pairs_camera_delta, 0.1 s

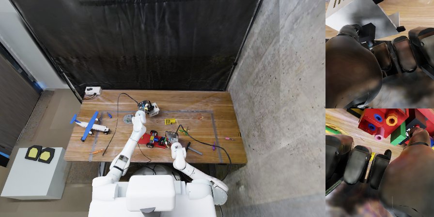R 24 249 1368, -24 46 86, -24 82 -51, 49, tips -32 -132 241, -30 -192 242, -7 -144 142, 13 -146 138, 32 -150 128. L -91 -9 1478, 45 27 85, -49 -72 49, 11, tips -29 158 228, -31 178 229, -12 152 144, 5 158 133, 24 162 123. Camera 1373, 2 -55 -83

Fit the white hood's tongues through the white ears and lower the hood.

R: position x=+5 y=-10 z=-13 rotation rx=+0.5 ry=-0.1 rz=+0.0 grip=+3 thumb thumb_x=+0 thumb_y=+0 thumb_z=+0 index index_x=+0 index_y=+0 index_z=+0 little little_x=+0 little_y=+0 little_z=+0 | L: position x=+7 y=+7 z=-25 rotation rx=+0.6 ry=+2.2 rz=+2.1 grip=-11 thumb thumb_x=+0 thumb_y=+0 thumb_z=+0 middle middle_x=+0 middle_y=+0 middle_z=+0
